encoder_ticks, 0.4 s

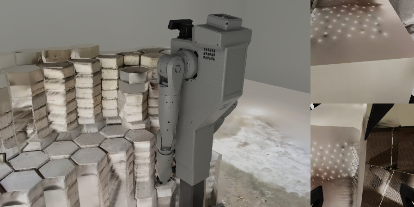R joints -11 -36 82 65 39 -6 -23, 315 -98 684, 59 56 -59, 53 28 80, 90. L joints 1 1 -39 -22 -71 -22 -38, 313 -13 615, 67 -60 -44, -60 -10 -79, 79. Camera -1037 1148 1836, 73 -59 -34, -63 -78 0
1928,1640,2986,2787,2490,1976,1786,90,2061,2064,1608,1801,1237,1803,1616,79

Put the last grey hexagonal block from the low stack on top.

1925,1626,2989,2803,2506,1997,1737,90,2058,2063,1610,1791,1253,1800,1620,39
